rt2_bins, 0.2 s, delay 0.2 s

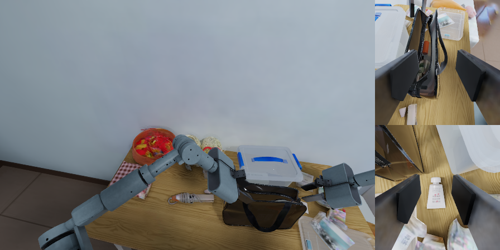R 651 -499 116, 25 43 -87, 92 -38 8, 44. L 581 -200 253, -7 -71 -70, -100 8 2, 52. Base. Camera 257 1 823, 77 0 -64, 0 -100 -1

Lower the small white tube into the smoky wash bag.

0 129 129 123 128 128 128 132 128 127 126 128 128 128 106 128 128 128
